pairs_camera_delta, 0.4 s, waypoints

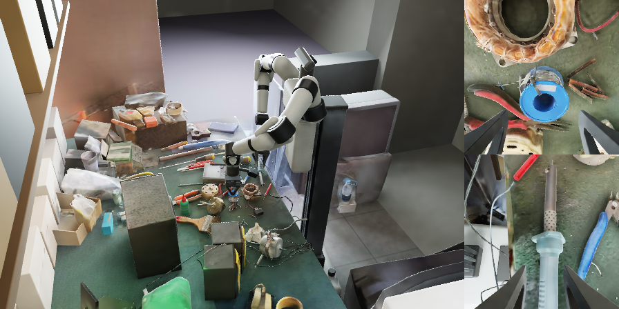R 142 53 2068, -3 98 -21, -98 -7 -19, 33. L 3 154 1861, 0 82 57, 2 57 -82, 63. Camera 1244, 0 -83 -56

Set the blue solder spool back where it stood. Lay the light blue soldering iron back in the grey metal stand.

R: position x=-9 y=-28 z=-1 rotation rx=+1.8 ry=+3.8 rz=-1.4 grip=+7 | L: position x=+0 y=-17 z=-14 rotation rx=-0.1 ry=+0.2 rz=-0.2 grip=+1
